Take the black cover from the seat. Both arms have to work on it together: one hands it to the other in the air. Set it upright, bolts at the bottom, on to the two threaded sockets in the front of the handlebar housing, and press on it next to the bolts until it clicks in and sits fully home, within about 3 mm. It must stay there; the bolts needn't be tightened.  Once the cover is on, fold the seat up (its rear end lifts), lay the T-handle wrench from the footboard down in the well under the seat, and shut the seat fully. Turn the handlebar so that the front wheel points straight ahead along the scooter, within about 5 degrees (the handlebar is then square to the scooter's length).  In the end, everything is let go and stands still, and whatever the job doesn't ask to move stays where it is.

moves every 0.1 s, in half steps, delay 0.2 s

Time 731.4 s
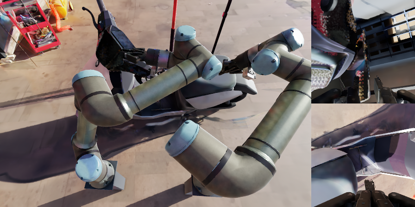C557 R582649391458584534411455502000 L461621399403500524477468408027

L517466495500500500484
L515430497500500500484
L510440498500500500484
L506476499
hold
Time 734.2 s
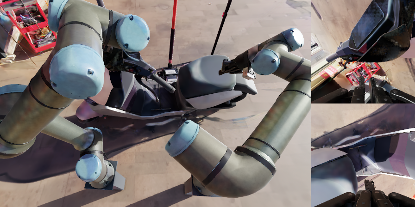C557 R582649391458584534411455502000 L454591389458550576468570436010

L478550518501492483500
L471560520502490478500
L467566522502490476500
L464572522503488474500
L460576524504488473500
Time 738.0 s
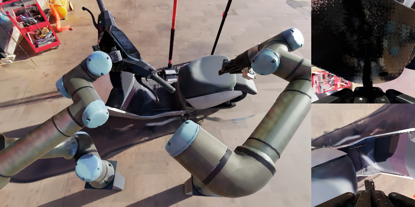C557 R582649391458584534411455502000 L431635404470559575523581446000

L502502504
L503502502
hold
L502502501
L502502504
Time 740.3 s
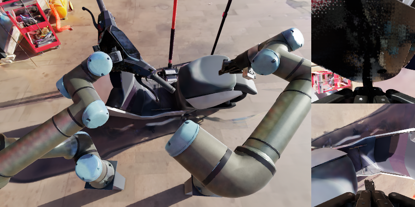C557 R582649391458584534411455502000 L431635403470559575523581446000

L469412449500500500515
L466404450500500500515
L467396448500500500540
L467396448501500498528
L467394448501500498540
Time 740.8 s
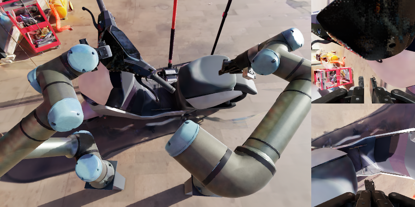C557 R582649391458584534411455502000 L424619393470559575522581445014

L467394448501500498537
L472404455500500500540
L477416461500500500536
L486452479498500499524
L495478491498500499511
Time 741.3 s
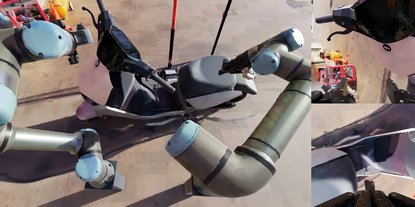C557 R582649391458584534411455502000 L416594381470559575522581446077

hold
hold
hold
hold
R486504504504492498500
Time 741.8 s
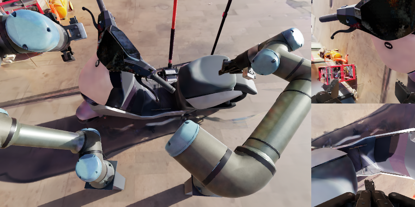C557 R582649391458584534411455502000 L416591380470559575523580445088

R449516516512472494500
R393532527523446488500
R343546530533424481500
R309554521540412478500
R297554504543408481500
R305550488541414484500
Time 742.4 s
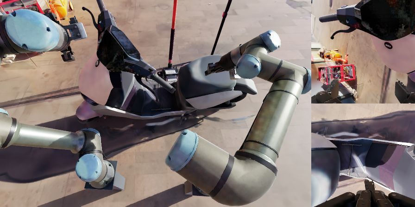C557 R557657397453583530416468457000 L416591380470559575523580445088

R338540478534428489500
R394526479523452493500
R453510488510478498500
R488504496
hold
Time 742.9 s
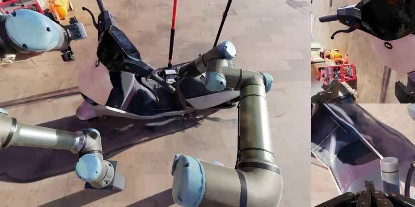C557 R526664394446581525445489417000 L416591380470559575523580445088

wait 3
R489522504
R468566511
R458584510
R472556506
R492516501
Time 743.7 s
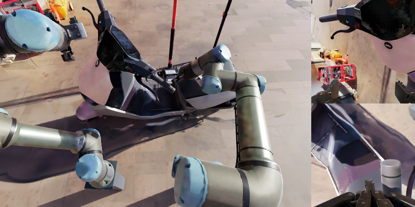C557 R520674395446581525446489417000 L416591380470559575523580445088

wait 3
R498500499
R497500495503498500500
R496500492
R493500489502500501500
R493498489
R493498489
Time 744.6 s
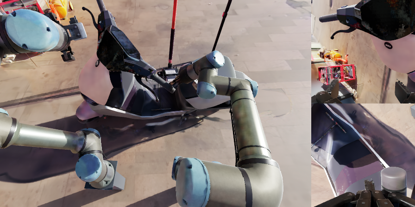C557 R519676394446581525446490416000 L416591380470559575523580445088

R493498487498502499500
R490500484
R486500479497504500500
R485500478
R481498472498504503500
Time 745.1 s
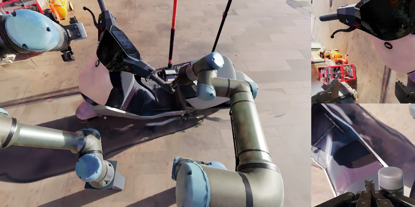C557 R518675392447581525445490417000 L416591380470559575523580445088

R480498471496504502500
R477498468496506502500
R477498468496504502500
R477496468499504502500
R482498475499504502500
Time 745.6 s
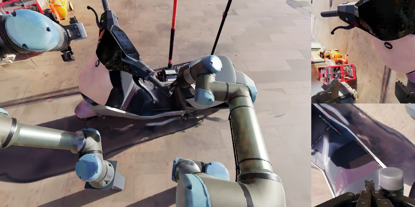C557 R514675386447581526442488420000 L416591380470559575523580445088

R482498475497504500500
R480496477496504502500
R477496471496504502500
R477496471498504503500
R475496470499504502500
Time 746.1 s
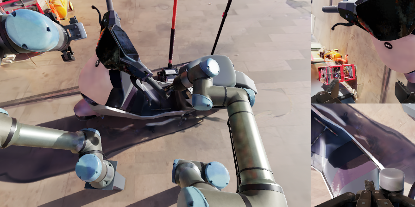C557 R510674381448581526439486422000 L416591380470559575523580445088

R480496477497504500500
R479496478
R479496478496504502500
R473492473
R473492473498506503500
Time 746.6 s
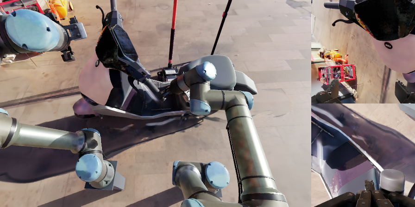C557 R506673375448581527436484425000 L416591380470559575523580445088

R473492473
R478494480499504502500
R478494480497504500500
R476494478
R472492475496504502500
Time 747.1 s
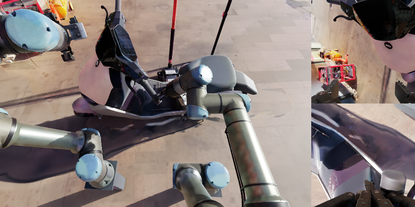C557 R501671371448581528434483427000 L416591380470559575523580445088

R472492478498504503500
R472492478498506503500
R477492481
R477492481499502502500
R474492482497504500500
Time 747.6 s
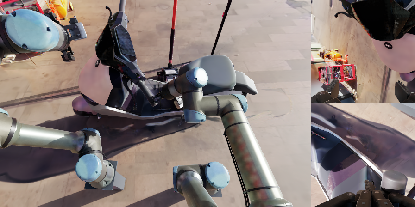C557 R496670366449581528431480431000 L416591380470559575523580445088

R471490479
R469488481499504502500
R472488480498504503500
R475488483
R475488483499504502500
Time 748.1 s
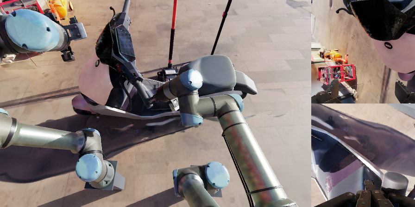C557 R491669363450582528428479433000 L416591380470559575523580445088

R473488486499504502500
R467486484
R468486485498504503500
R468486482499504502500
R476488486
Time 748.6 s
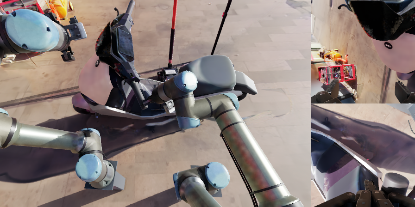C557 R486667359450582529426477436000 L416591380470559575523580445088

R491488493
R507488501
R523470500
R534454499
R546428493499500502530
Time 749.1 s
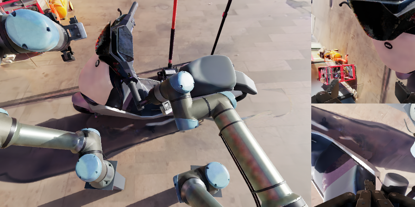C557 R483664357450582529425477438000 L416591380470559575523580445088

R552414490499500502530
R562416493500502500540
R567428500503500500540
R546460503502500501540
R519482502502500501540
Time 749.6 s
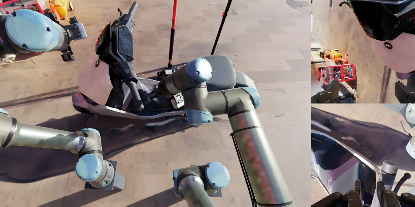C557 R495649356450582529425476438035 L416591380470559575523580445088

R497498500500500500533
R499500502500500500520
R500500500500500500507
hold
hold
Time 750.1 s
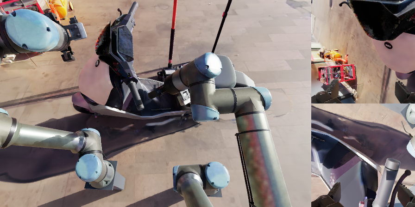C557 R499645356450581529425476438088 L416591380470559575523580445088

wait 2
R506504515497502500500
R523516557495510503500
R556532616491522505500
R596552671487532507500
R642576706481542511500
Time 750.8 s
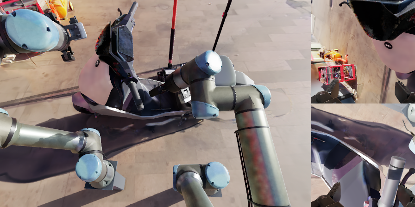C557 R501647362450582529423474441088 L416591380470559575523580445088

R693598726480548515500
R639568647488534511500
R669582638487536513500
R716604637488544516500
R696596621486538514500
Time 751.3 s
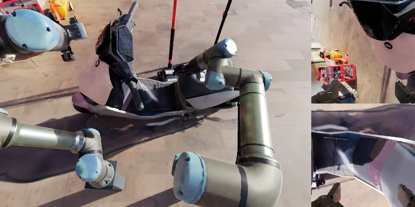C557 R533664403453581534413462470088 L416591380470559575523580445088

R706602591490538515500
R736620573491542518500
R713610560490538515500
R696606531493534515500
R699608513493534515500
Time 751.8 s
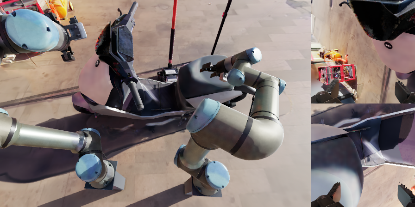C557 R588693427455579542415448507088 L416591380470559575523580445088

R677598509494530513500
R639578493496524512500
R615568487498520509500
R618568484498522509500
R551528494499510504500
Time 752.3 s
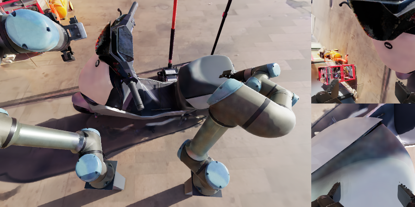C557 R619710428456577547423441524088 L416591380470559575523580445088

R514504498
hold
hold
hold
R517502517501506511500
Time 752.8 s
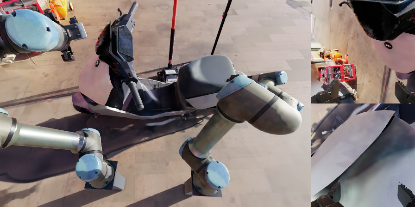C557 R629717427457576550426439529088 L416591380470559575523580445088

R547508543505520532500
R562514554505526542500
R542510534503518528500
R514504511501504508500
hold
hold
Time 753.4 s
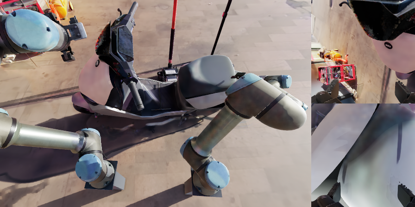C557 R637718434450565557443426536088 L416591380470559575523580445088

hold
R499500502
hold
R498500503
R496500505
R493500505
R495500503
R495500503
